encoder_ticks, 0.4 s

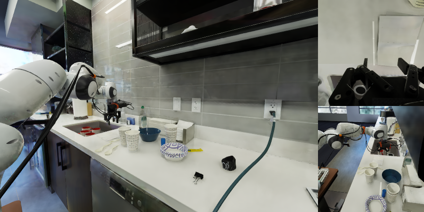R joints 36 52 11 -54 -11 109 -48, 593 531 91, 6 3 -100, -99 -9 -7, 71. Camera 112 -436 347, 73 67 -10, 68 -74 0
2460,2641,2174,1428,1923,3291,1501,71

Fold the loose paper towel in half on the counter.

2463,2561,2183,1369,1941,3223,1527,84
